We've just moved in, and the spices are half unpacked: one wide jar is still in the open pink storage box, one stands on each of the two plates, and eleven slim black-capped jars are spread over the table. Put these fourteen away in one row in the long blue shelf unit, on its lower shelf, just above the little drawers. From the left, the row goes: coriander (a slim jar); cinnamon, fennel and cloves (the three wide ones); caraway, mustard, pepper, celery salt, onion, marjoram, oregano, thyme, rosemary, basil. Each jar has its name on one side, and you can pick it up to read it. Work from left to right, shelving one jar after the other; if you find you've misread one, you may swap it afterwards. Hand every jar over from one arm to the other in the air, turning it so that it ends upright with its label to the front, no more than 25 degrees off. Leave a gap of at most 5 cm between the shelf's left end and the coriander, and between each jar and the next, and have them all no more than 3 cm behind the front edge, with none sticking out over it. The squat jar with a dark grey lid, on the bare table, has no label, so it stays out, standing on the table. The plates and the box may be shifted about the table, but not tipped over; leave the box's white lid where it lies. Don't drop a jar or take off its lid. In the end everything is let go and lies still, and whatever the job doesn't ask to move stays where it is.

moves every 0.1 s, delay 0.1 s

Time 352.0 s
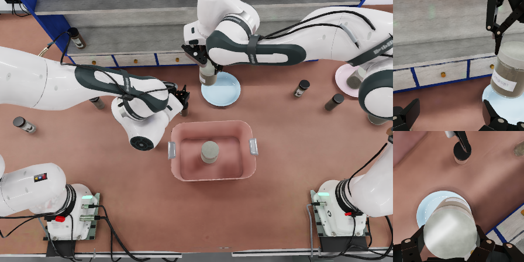C570 R510707395501600502420500560071e607614326 L479712381520547586597500478089e384597304

R492491495498478500490 L531501489502502500500
R492491496498477501490 L529501490502503500500
R493492496498479501490 L525500491502502500500
R493492496498479501490 L524499492502502500500
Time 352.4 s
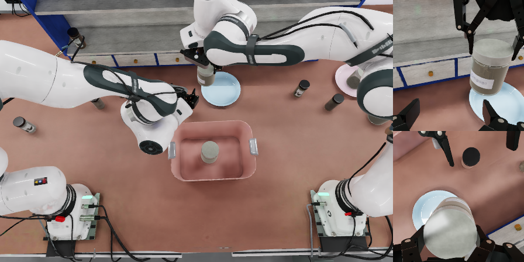C570 R508706394501600502411500546071e606615327 L486712378522548585597500475089e386600309

R494492496498480500490 L522498493503502500500
R494491496498481500490 L519498494503502501500
R494491496498483501490 L517497495503501501500
R496492496499487501490 L512497497
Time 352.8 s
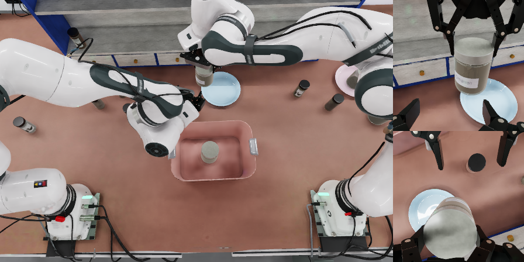C570 R506706393501600501405501532071e606616327 L492713376524548584596499473089e387602313

R496492496499487501490 L510497497
R496492496499486501490 L509497497
R495491496499485501490 L510497496503501500500
R495491496498484501490 L511497496503501500500
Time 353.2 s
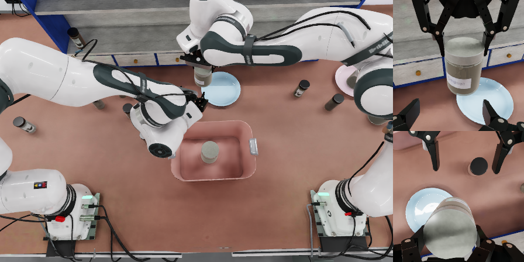C570 R505705393501600502402500522071e605617328 L495713375524548584596500472089e388604315

R495491496498485500490 L511496496503501500500
R497492497498488500490 L509496498504501500500
R498492497499491501490 L506496498504500500500
R498493497499493501490 L504496499504500500500
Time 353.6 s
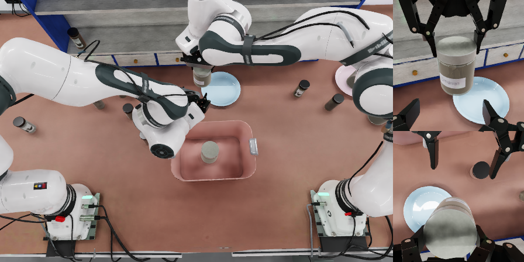C570 R504705392501600501401501513071e605618328 L497713375525548584596499472089e389604315

R499492497499494501490 L504496499503500500500
R499492497499495501490 L504496499503500500500
R500493498499496501490 L503496499503500500500
R501495499 L503496499503500500500
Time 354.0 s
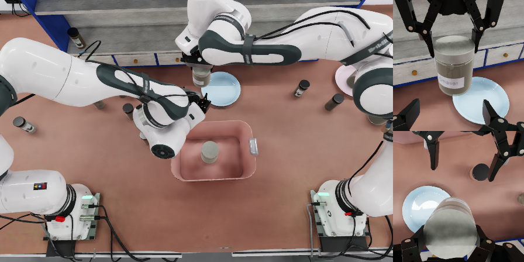C570 R503704392500600501400500509071e605618329 L498713375525548584596500472089e390604316

R502498499 L502496499
L500496500
L499497501
L498497502
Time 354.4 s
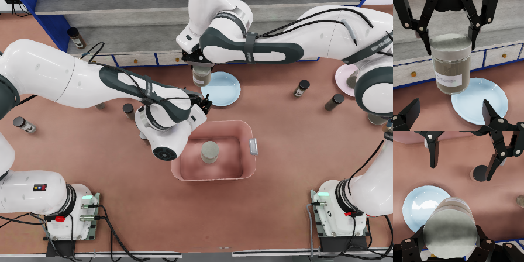C570 R503703392500600500400500508071e606618329 L499713374525547585596501471089e391605315

L498497501
L498497500
L499497500
L499497500
L499497500
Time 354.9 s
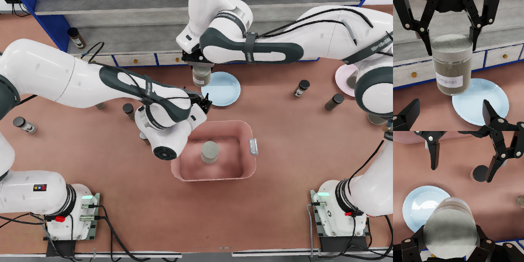C570 R503703392500600500400500508071e606618329 L498712375525546585596501472089e391604315

L499498499
hold
L499501498
L499502498
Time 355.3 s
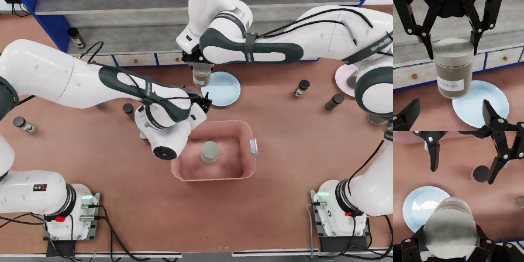C570 R504703392500600500400500508071e606618329 L498711375525546586596500472089e391604315

L499503497
L499502498
L499502498
hold
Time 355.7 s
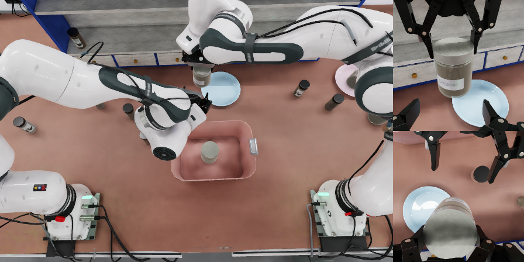C570 R504704392500600500400500508071e606618329 L498712374525546585596500472089e391604314

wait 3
L503501509
L505502518
L509504528
L514505536
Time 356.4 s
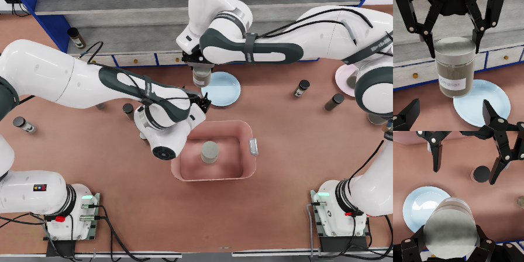C570 R503704392500600500400500508071e606618329 L497712377524545586596501472089e391604315

L518508537
L521512535
L522516531498502501500
L522518528498502502500
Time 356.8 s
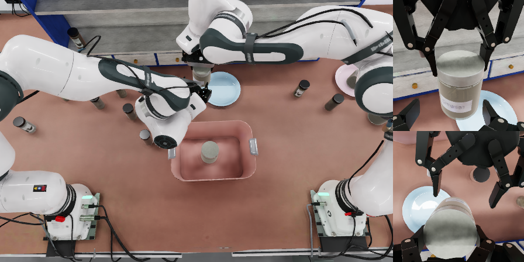C570 R503703392500600500400500508071e606618329 L499710387525543587596499473089e391606318

L520519524498502502500
L518519521497502502500
L516518516498502502500
L514516513498502503500
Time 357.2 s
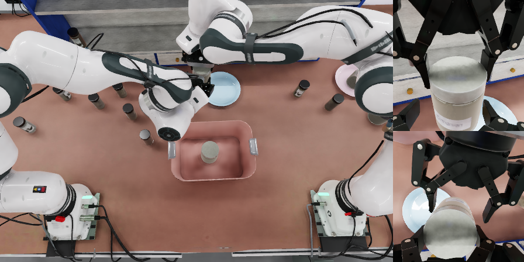C570 R503703392500600500400500508071e606617329 L501711392525543587596498473089e391609322

L512515509498502503500
L511514507498502503500
L510514506498502503500
L510514505498502503500
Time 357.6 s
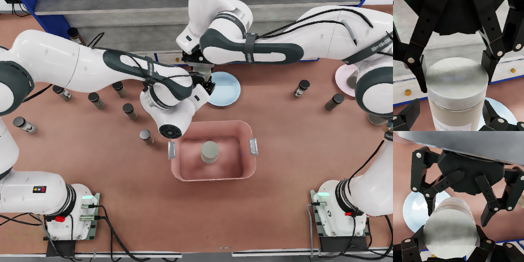C570 R504703392500600501400500508071e606617329 L502712393525544586596499473089e391611323

L509514505498502503500
L509514505498502502500
L508514505
L506514502
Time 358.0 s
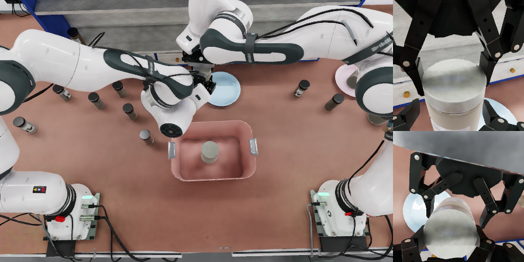C570 R504703392500600501400500508071e606617329 L503712394526544586596500472089e392612324

L504513500
L502508499
L501502499
L499497499
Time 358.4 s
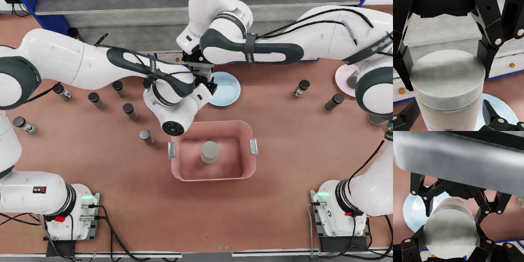C570 R504703392500600501400500508071e606617329 L504717395526547585596500471089e392615327

L499495499502499500460
L498495499502499500460
L498495499502499500460
R498500500 L498495499501499500460
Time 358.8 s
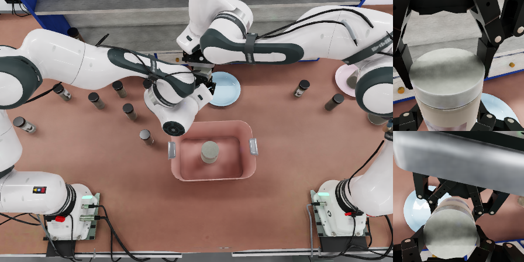C570 R504703392501600501400500508071e606617329 L505716395526546585596500471071e392615328

R498500500 L498495499501499500460
R498500500 L498495499501499500460
R498500500 L498495499
R498500500 L498496499
R498500500 L498496499
R498501500 L498496499
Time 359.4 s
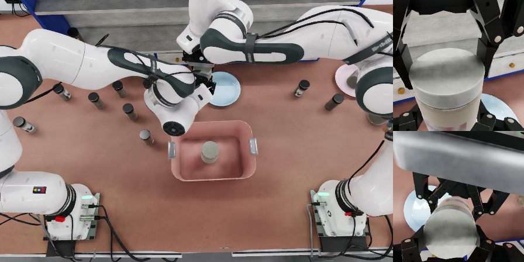C570 R504703392500600501400500508071e606617328 L505716395526546585596500471071e392615328

R498501499499500500515 L498497499
R498502499499500500515 L498498498
R498502499499500500515 L498498498
R499502500499500500512 L498498499
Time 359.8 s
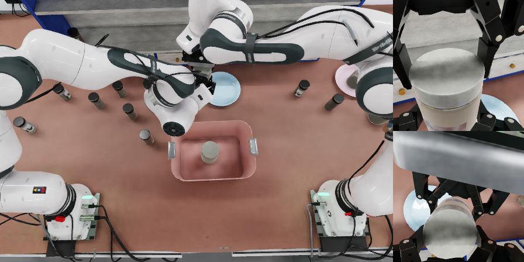C570 R503703392500600501400500508086e606617328 L505715395526545586596501471071e392615327

R500502500 L497500499
R501502501 L496502500
R501502501 L497503501
R501502501 L497503501
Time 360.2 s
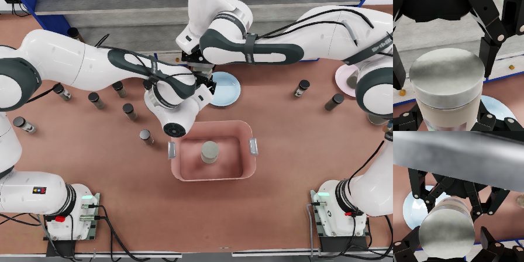C570 R503703392500600501400500508086e606617328 L505715394525545586596501472071e393614326

L498503501
L498502502
L498502502
R499491499 L499502501
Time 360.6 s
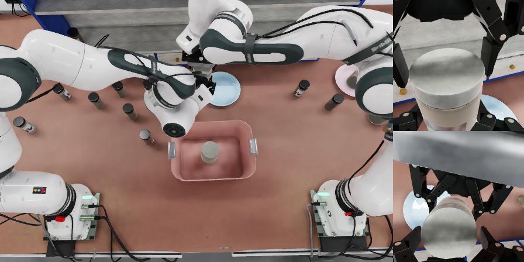C570 R504703392500600501400500508086e606617328 L504715395525545586596500472071e392614326

R499482499
R498472496499503500500
R497466492499506500500 L502501499
R496475485500514500500 L494501501
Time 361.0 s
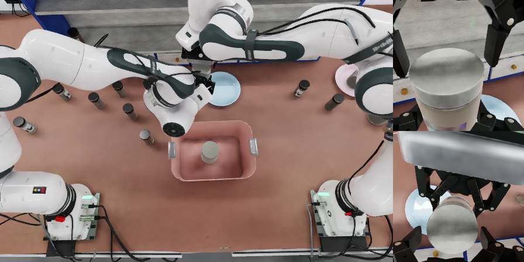C570 R503698392500600500401500511086e605617328 L503715395525545586596500472071e392614327

R496485480501520500500 L485500504500499500490
R498495476501523499500 L471499507500497500490
R502501475501523499500 L460497510500496500490
R506502480501518498500 L464494508501497500490
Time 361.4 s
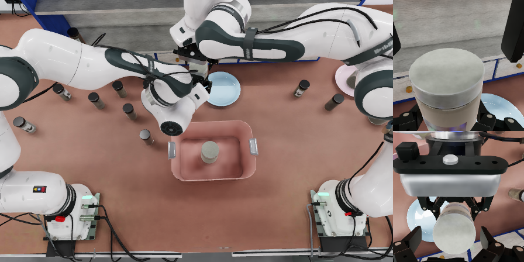C570 R499696387499600498405500532086e604616326 L497717397522546586597500475071e390613326

R509502483502517498500 L461492507501496500490
R508502485503517499500 L459491506502496500490
R507502484503518499500 L457491506502495500490
R507502483503518499500 L454491507502495500490
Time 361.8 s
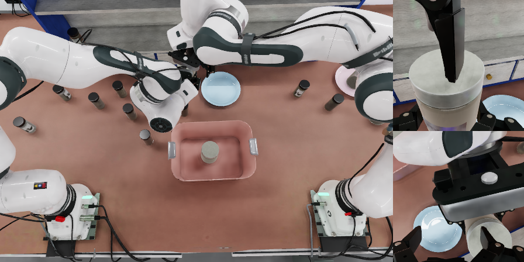C570 R499697382500600497412501548086e603615325 L485717400517547587598500480071e385609323

R507502482503518499500 L453490508501495500490
R507502482503518499500 L453490509501495499490
R508503482503519499500 L453489509502495499490
R508503483503519499500 L454489509502495500490e495479469
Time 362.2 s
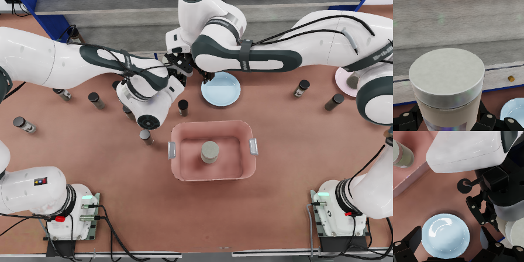C570 R498699378500600497423502564086e603614323 L470717403512547587599500487071e381604317

R508503483503518500500 L456489509502496500490
R508503483503518500500 L457488509503496500490
R508502483503518499500 L456488511503495500490
R509502483503519499500 L456488512503496500490
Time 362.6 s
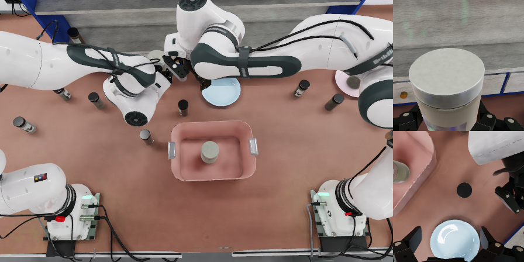C570 R497700373500600497436502577086e603612321 L455717405506548588600500493071e379600311

R508502483503519499500 L456488512503496500490
R508503483503519500500 L456488513503496500490
R508503483503518500500 L457488514503497500490
R509503483503518500500 L458487514504497500490
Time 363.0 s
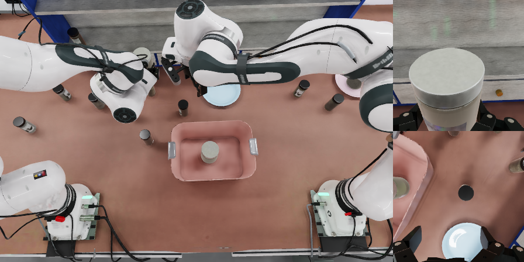C570 R496702369500600497452502588086e602611318 L440716408499548588600500501071e378597305

R509503483503518499500 L459487514504498500490
R509503483503519499500 L459487514504498500490
R509503483503519499500 L459488514503498500490
R509503483503519500500 L459488515503497500490
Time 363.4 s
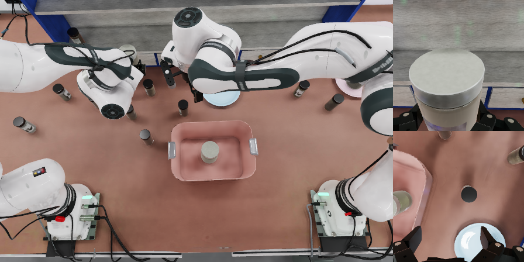C570 R495703364501600498469503595086e602610316 L425716411494548588600500507071e377595301

R509502483503518500500 L460488515503497500490
R510502483503518500500 L460488516503498500490
R511502482503518500500 L460488516503498500490
R511502482503519500500 L459488515503498500490
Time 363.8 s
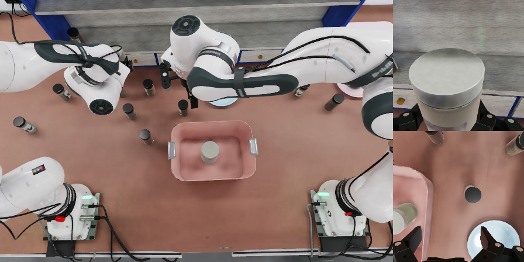C570 R494705359501600498487502599086e601609314 L411715415488548587599500513071e376594298

R511503482502520500500 L460489519503498500490
R512503481502520500500 L461490522503498500490
R512502483503518500500 L468490523503499500490
R513503481503520500500 L476492532502500500490
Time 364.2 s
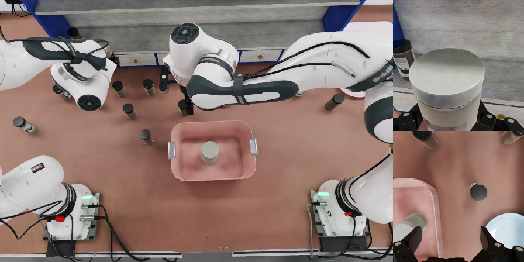C570 R494706354501600497507503600086e601608312 L396715418483547587598501519071e374594298

R514503478503523500500 L482492541
R515504474503526500500 L491495549
R516504473503527500500 L496501554501503500490
R519503472503527500500 L499507555499504500490
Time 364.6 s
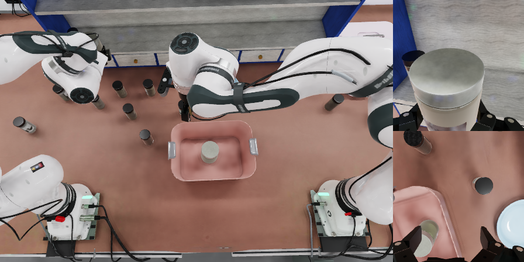C570 R494708347501600497531502595086e601606309 L389711426480545587598500522071e370596301

R521503472503527500500 L501511556499504500490
R524502471503527500500 L501513554499504500490
R527502470503528500500 L502513552500504500490
R531501468503528500500 L505515542500505501490
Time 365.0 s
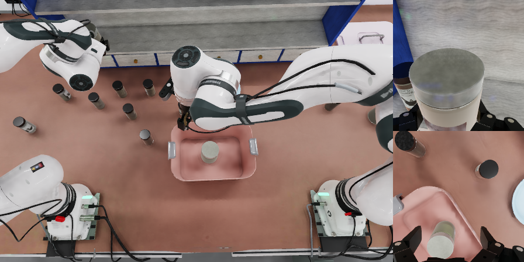C570 R496710338501600497556502583086e603603304 L386713437480546587597499523071e363600309

R535500467503528500500 L507516532500505501490
R539502466503528500500 L509515523500505502490
R542504466504527500500 L510512518501505502490
R536504476504520500500 L510508516502504503490
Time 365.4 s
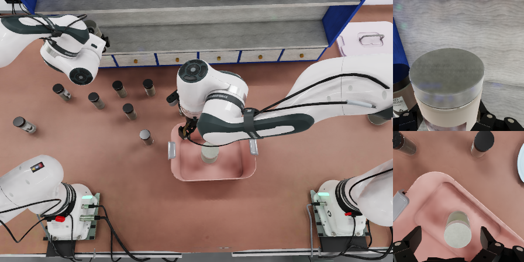C570 R501711328501600496577502563086e607599298 L386717441482547586598498522071e359604314

R534509480504516500500 L509506515502504503490
R530512485503514501500 L508505515502504503490
R527515486503513501500 L508505515502504503490
R525515488503511501500 L507505515502504503490
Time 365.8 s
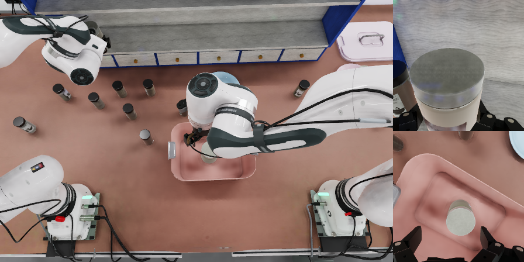C570 R506713322501600497585501553086e610596294 L386717441482547586598498522071e359604315

R522514491503508500500 L507505515502504503490
R519511495503505501500 L507505515502503503490
R517510498503504501500 L507505515502503503490
R516509499503503501500 L507505515502503503490
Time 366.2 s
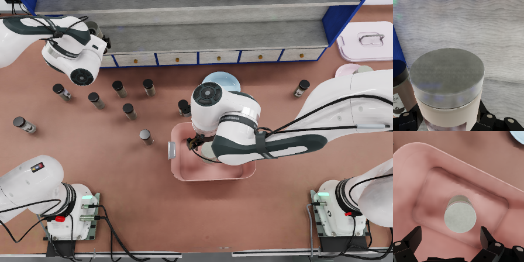C570 R508718320501600497589501546086e610596293 L386718442482547587598499521071e358605316

R515509500503502501500 L507506513501503502490
R514510500503502500500 L504506509
R513509500 L501505505
R512507500 L499502502
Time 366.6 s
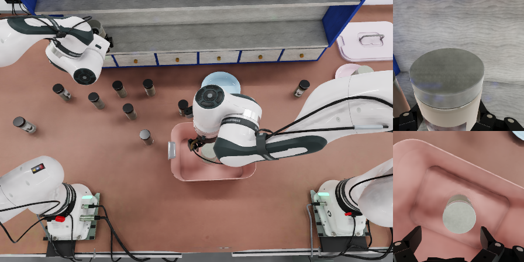C570 R509720319501600497590501544086e610596293 L388720445483546587598500519071e358607318

R511506501
R511505502 L500497498
R511505502 L500495497
R510503502 L500495497
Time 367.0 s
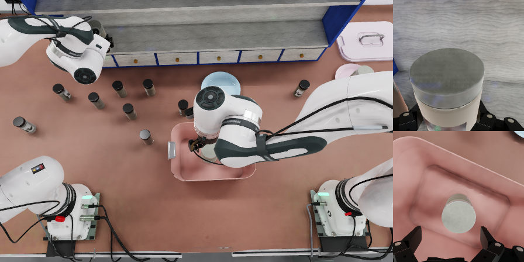C570 R510721319501600497590501544086e610596293 L388721446483546587598500519071e357608319

R509500502 L500495497
R507497503 L500495497
R505495503 L500495497
R503496503 L500495497
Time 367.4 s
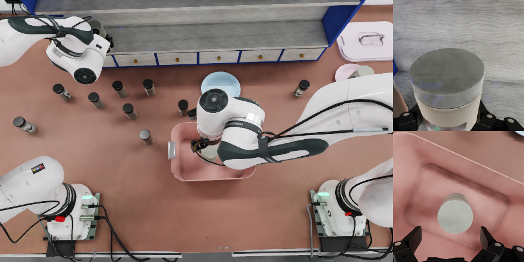C570 R512722319500600499590500543086e611596292 L388721446483546587598500519071e357608319

R501498502 L500496497
L500497497
R499502500 L500500496
R499502500 L499501496
